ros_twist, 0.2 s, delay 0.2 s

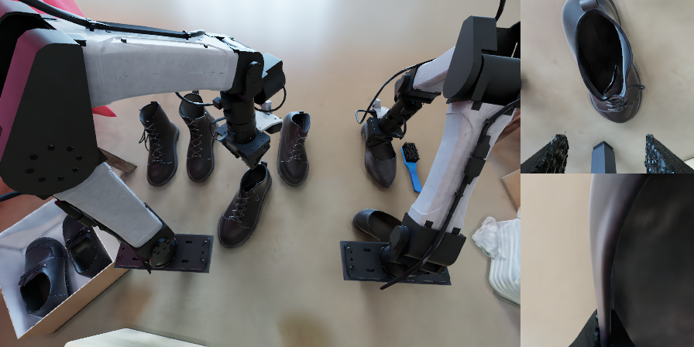R 388 -309 52, -2 21 -98, 4 -98 -21, 5. L 210 76 233, -9 1 -100, -65 -76 5, 51. Camera -73 9 705, 46 6 -89, 5 -100 -4

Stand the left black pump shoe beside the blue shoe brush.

right_twist: {linear: {x: 0.002, y: 0.002, z: 0.000}, angular: {x: 0.01, y: -0.01, z: 0.00}}
right_gripper: {position: 0.000}
left_twist: {linear: {x: -0.019, y: 0.013, z: -0.064}, angular: {x: 0.07, y: 0.05, z: -0.09}}
left_gripper: {position: 0.051}
